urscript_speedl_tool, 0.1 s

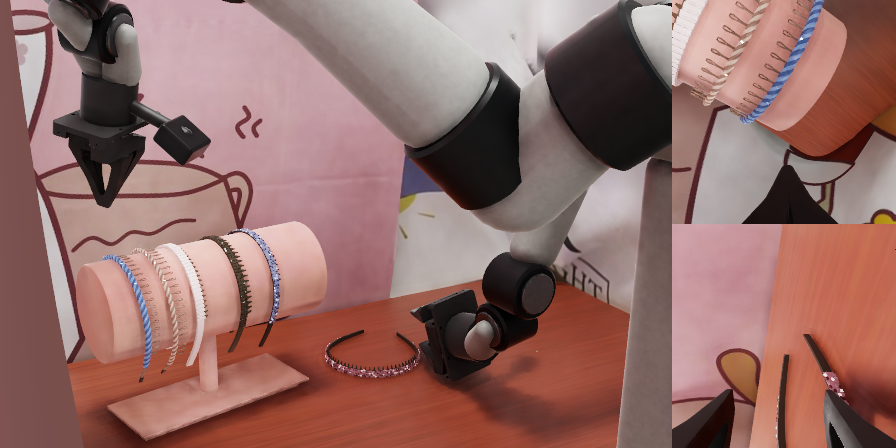R 117 526 1172, -47 26 84, 26 95 -15, 44. L -246 285 974, -15 98 13, -38 7 -92, 0. Camera 567, 0 31 95, 100 0 0

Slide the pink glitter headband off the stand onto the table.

speedl(in_tool([-0.002, 0.002, -0.044, 0.00, 0.00, 0.00]), a=5) # right
rq_move(130) # right
speedl(in_tool([0.000, 0.000, 0.000, 0.00, 0.00, 0.00]), a=5) # left
rq_move(255) # left
